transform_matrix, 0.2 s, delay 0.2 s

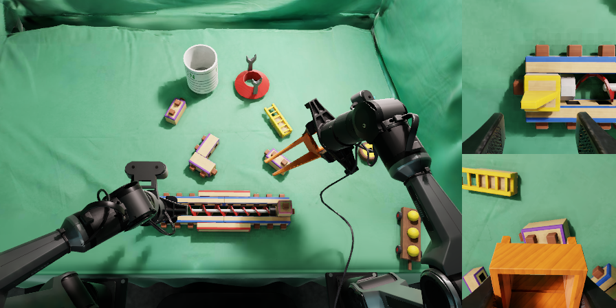R 305 -195 178, 25 22 -94, -80 -50 -33, 42. L 184 148 97, 26 0 -97, -1 -100 0, 47. Camera 0 0 851, 38 -2 -92, -2 -100 1
right matrix: 0.547 -0.800 0.246 0.305 -0.835 -0.503 0.224 -0.195 -0.055 -0.328 -0.943 0.178; gripper: 0.042
left matrix: 0.965 -0.015 0.261 0.184 -0.014 -1.000 -0.003 0.148 0.261 -0.001 -0.965 0.097; gripper: 0.047

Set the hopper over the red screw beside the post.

right matrix: 0.114 -0.986 0.119 0.233 -0.948 -0.072 0.310 -0.128 -0.297 -0.148 -0.943 0.142; gripper: 0.000
left matrix: 0.965 -0.014 0.262 0.184 -0.014 -1.000 -0.002 0.148 0.262 -0.002 -0.965 0.097
